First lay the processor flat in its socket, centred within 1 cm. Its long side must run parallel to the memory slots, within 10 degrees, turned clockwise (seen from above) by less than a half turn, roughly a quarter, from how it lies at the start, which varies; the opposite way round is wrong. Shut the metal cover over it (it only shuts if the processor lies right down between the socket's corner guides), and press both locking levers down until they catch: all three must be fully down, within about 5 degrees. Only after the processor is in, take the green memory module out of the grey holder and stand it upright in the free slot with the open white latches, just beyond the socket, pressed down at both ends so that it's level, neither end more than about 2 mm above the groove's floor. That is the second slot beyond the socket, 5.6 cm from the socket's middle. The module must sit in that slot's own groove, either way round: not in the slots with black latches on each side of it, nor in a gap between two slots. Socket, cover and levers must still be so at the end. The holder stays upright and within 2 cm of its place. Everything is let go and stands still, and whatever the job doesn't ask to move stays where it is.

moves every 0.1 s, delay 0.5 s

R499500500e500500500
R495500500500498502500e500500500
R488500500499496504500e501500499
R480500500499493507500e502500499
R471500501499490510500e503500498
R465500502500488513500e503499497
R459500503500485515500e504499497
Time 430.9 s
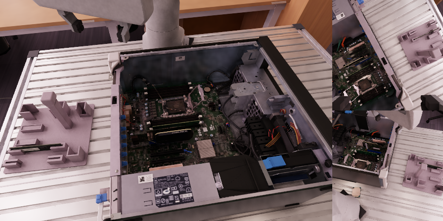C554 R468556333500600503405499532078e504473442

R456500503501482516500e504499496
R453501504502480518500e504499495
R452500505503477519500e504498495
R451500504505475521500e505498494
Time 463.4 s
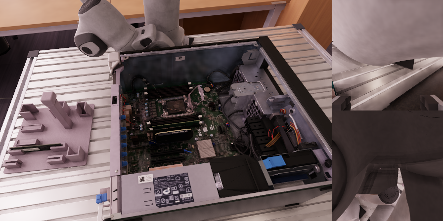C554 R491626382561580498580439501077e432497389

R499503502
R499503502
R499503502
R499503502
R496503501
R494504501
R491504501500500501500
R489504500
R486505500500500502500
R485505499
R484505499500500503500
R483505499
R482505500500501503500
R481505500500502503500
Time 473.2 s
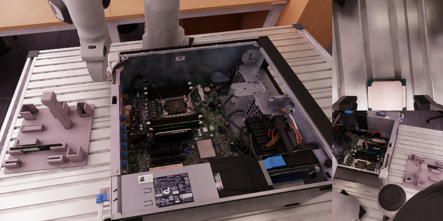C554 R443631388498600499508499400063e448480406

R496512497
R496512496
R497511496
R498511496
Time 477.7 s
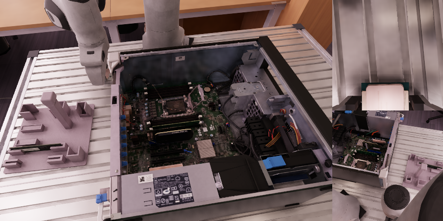C554 R440635389498600504508504400052e444483399

Re500500501
Re500500499
Re501500499
hold
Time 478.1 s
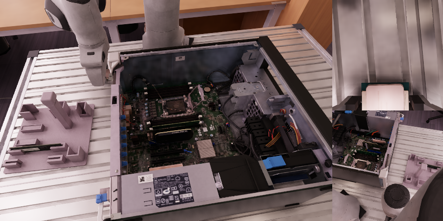C554 R440635389498600505508505400052e444483399

hold
hold
hold
R500493500
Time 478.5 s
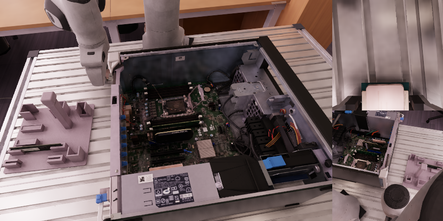C554 R440635389498600504508505400052e444483399

R500486500
R500479500
R499472498
R495467494499503503490
R494464491498507505490
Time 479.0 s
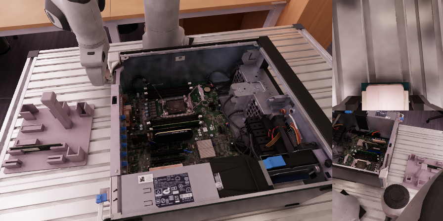C554 R440635389498600504508505400052e445483398

R493464488496513507490
R494466487495518508490
R494469487494522508490
R495471487493523507490
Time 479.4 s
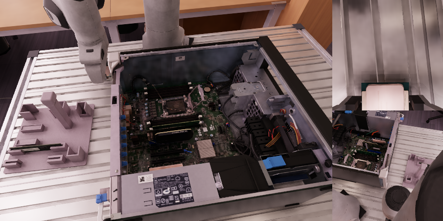C554 R439632392500600507507507401052e448481393

R496472486493524507490
R496474485492524507490
R498477485492522506490
R500480485492520505490
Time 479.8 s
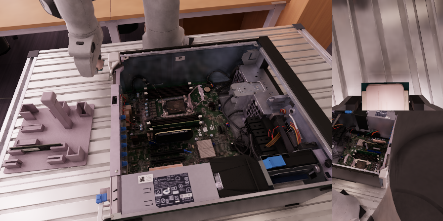C554 R433625393494599510493509401052e457478386

R503483487493516503490
R505487488493513501490
R508491489494509499490e509495506
R510494491495506498490
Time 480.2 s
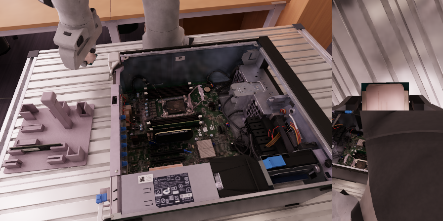C554 R428618393486598511470506405052e465475383

R510496491495504498490
R510497489495502498490
R511497489495501497490
R512498489495500497490
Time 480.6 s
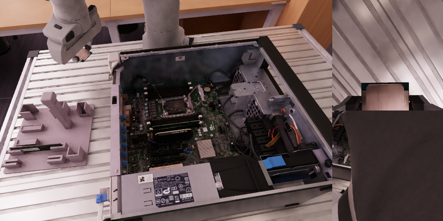C554 R425614392482598510457502410052e470474381

R510498490496500498490
R508498492496500499490
R506499495497500499490
R505499498
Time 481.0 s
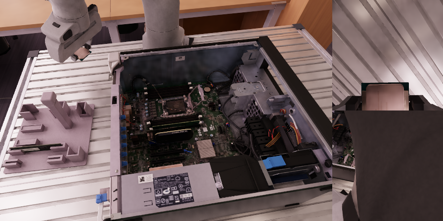C554 R425613392482598510454501411052e470474381

R504499500
R502500502
R500500502
R499500502
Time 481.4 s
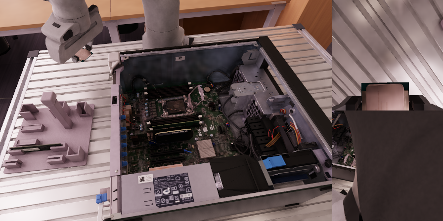C554 R427613390484598508455500411052e471474382

R498500502
R498501502
R498501502
R499501502
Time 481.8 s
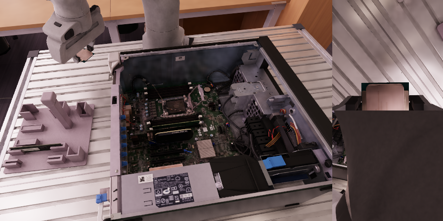C554 R428613389485599506454498411052e471473383

R499501502
hold
hold
hold
hold
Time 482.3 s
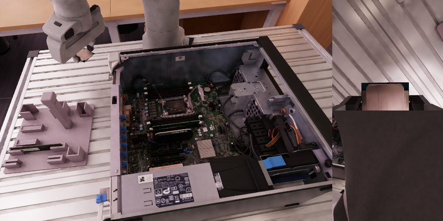C554 R428613389485599506454498411052e471473384

hold
hold
hold
R500501498e500500499
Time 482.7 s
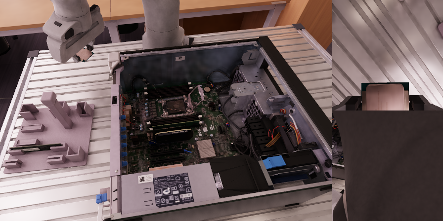C554 R428613390484599506454499411052e471473384

R498501495499501501490e500500501
R495501490498502503490e500499503
R491501484497503504490e500498507
R489501477496503506490e500496511
R486501469495505507490e500495515
R481498463493507509490e501494519
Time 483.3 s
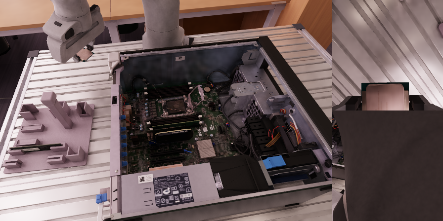C554 R428613390484599507455499411052e471473384

R479495461493507510490e502493523
R478491460493508510490e503492527
R475486458492510511490e504491531
R476482458493511511490e506491533
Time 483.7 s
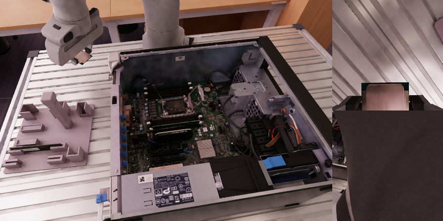C554 R425614385480598506453495412052e471473385

R478478460493512510490e508491536
R479473461494512509490e511491537
R482468465495514508490e514491539
R485463469496515507490e517491540
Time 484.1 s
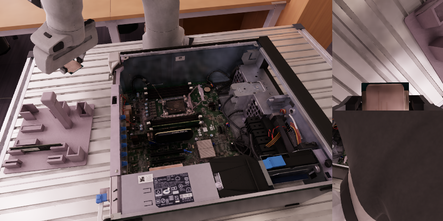C554 R419613374470595503448486416052e471471390

R490460474497516506490e521492541
R496457478498516504490e524493542
R503455483498516502490e528494542
R510454488499516500490e532496542
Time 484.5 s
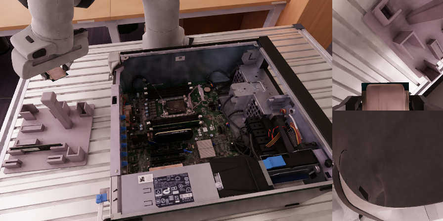C554 R412608361460592503440476424052e474469398

R517453493499516498490e535497541
R524453497500515496490e539499540
R531454500500514494490e542502539
R538456503500513492490e545504537
